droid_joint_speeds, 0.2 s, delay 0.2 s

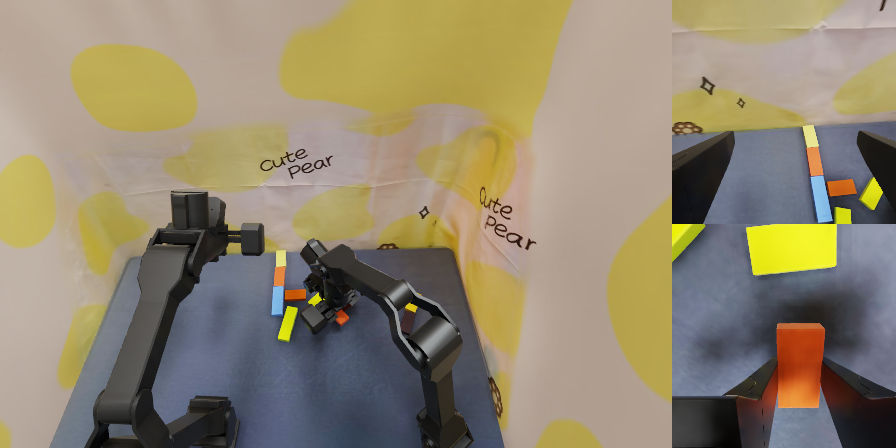R joints 39 112 79 -57 0 -4, 277 -5 45, 1 0 -100, 68 -73 0, 23. L joints 0 69 73 -45 0 -1, 344 231 288, 76 0 -65, 1 -100 0, 86. Camera -98 -28 877, 63 4 -78, 5 -100 -1

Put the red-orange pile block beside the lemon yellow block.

[0.00, 0.06, -0.09, 0.15, 0.00, 0.00, 0.82, 0.00, 0.00, 0.00, 0.00, 0.00, 0.00, 0.01]
